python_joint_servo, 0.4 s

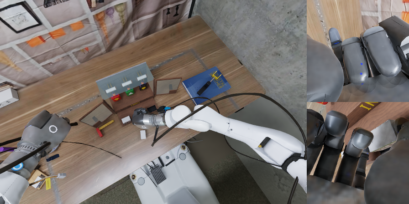R joints -31 -38 -45 -105 -131 40 -9, 559 -16 43, 82 -3 -57, -5 -100 -1, 41, tips -52 -134 240, -51 -189 240, -11 -127 172, 11 -127 167, 23 -134 139. L joints 16 69 24 -119 48 -40 -45, 564 272 304, 51 57 -64, 74 -67 -1, 41, tips -75 139 221, -75 192 222, -32 148 128, -13 151 125, 2 166 111. Camera 351 12 776, 29 -16 -94, -47 -88 0
right.servo_j([-0.538, -0.667, -0.777, -1.833, -2.290, 0.706, -0.157])
right.gripper.move(0.041)
right.move_thumb(-0.052, -0.134, 0.240)
right.move_index(-0.051, -0.189, 0.240)
right.move_middle(-0.011, -0.127, 0.172)
right.move_ring(0.011, -0.127, 0.167)
right.move_little(0.023, -0.134, 0.139)
left.servo_j([0.286, 1.202, 0.422, -2.069, 0.839, -0.704, -0.790])
left.gripper.move(0.041)
left.move_thumb(-0.075, 0.139, 0.221)
left.move_index(-0.075, 0.192, 0.222)
left.move_middle(-0.032, 0.148, 0.128)
left.move_ring(-0.013, 0.151, 0.125)
left.move_little(0.002, 0.166, 0.111)

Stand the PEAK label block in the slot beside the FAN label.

right.servo_j([-0.539, -0.680, -0.758, -1.874, -2.259, 0.748, -0.136])
right.gripper.move(0.000)
left.gripper.move(0.044)
